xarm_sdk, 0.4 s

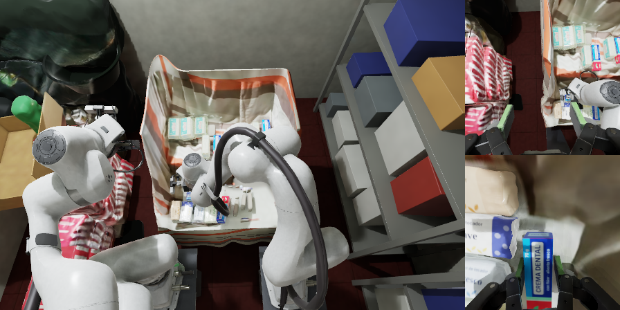R 342 135 -88, -8 9 -99, 99 9 -7, 45. L 349 315 407, 51 1 -86, 1 -100 -1, 83. Camera -82 -38 1125, 47 -1 -88, -3 -100 0
right.set_servo_cartesian([341.7, 135.5, -87.8, -175.8, -5.3, 95.0])
right.set_gripper_position(419)
left.set_servo_cartesian([348.6, 314.6, 407.0, -179.7, -30.8, 0.5])
left.set_gripper_position(781)

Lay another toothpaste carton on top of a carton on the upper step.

right.set_servo_cartesian([340.7, 133.8, -87.8, -175.7, -5.1, 94.6])
right.set_gripper_position(42)
left.set_servo_cartesian([348.5, 314.5, 407.1, -179.7, -30.8, 0.5])
left.set_gripper_position(776)
